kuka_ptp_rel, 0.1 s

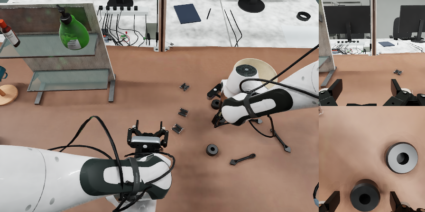R joints 20 25 6 -129 -4 154 -16, 485 -293 16, 0 0 -100, 71 -70 0, 87. L joints -85 21 10 -131 97 112 -151, 369 42 199, 98 -4 -21, -4 -100 0, 87. Camera 14 2 887, 53 0 -85, 2 -100 1

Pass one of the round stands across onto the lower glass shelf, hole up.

R: PTP_REL {A1 -0.01, A2 -0.07, A3 0.01, A4 -0.02, A5 0.02, A6 -0.07, A7 -0.01}
R: GRIP(44.6)
L: GRIP(85.9)
